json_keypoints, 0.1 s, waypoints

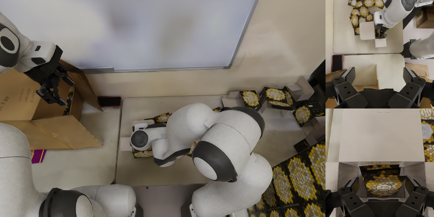R 325 94 95, 35 2 -94, 6 -100 0, 81. L 325 332 561, -1 -30 -96, -100 2 1, 85. Camera -102 11 1097, 55 -3 -84, -4 -100 1
{"right": {"points": [283.4, 91.3, 207.9, 321.7, 144.3, 95.3, 328.1, 43.4, 95.3]}, "left": {"points": [327.0, 367.2, 675.5, 273.0, 332.7, 561.3, 377.9, 330.5, 560.6]}}

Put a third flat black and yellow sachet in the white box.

{"right": {"points": [283.1, 90.8, 208.7, 320.7, 143.3, 95.9, 326.9, 43.7, 95.8]}, "left": {"points": [326.0, 366.3, 675.6, 272.1, 333.4, 560.8, 377.0, 330.7, 560.4]}}
